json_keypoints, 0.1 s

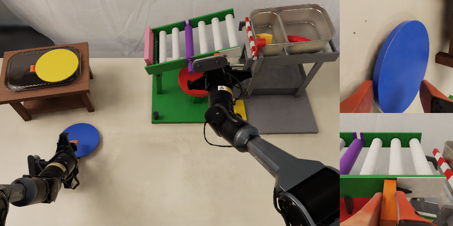R 514 -148 243, 96 -9 -26, -1 -95 31, 15. L 349 279 38, 72 -3 -69, 69 -3 72, 49. Camera -2 -8 849, 51 -1 -86, -2 -100 0
{"right": {"points": [398.8, -137.4, 274.4, 514.3, -131.7, 237.7, 514.1, -165.0, 248.6]}, "left": {"points": [262.4, 282.6, 120.4, 372.9, 277.8, 62.5, 325.4, 279.6, 12.6]}}

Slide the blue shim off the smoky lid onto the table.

{"right": {"points": [398.8, -137.5, 274.4, 514.2, -138.9, 240.0, 514.1, -157.9, 246.2]}, "left": {"points": [262.4, 283.7, 118.5, 372.4, 278.4, 59.7, 324.0, 280.9, 9.9]}}
